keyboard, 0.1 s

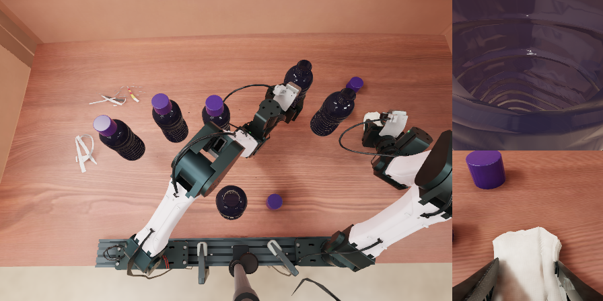R 477 769 342, 10 49 87, 99 1 -12, 44. L 202 713 429, 63 14 76, 77 0 -63, 75. Camera 787, -2 95 31, 100 2 0

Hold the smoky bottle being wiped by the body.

R> x5 L> x6
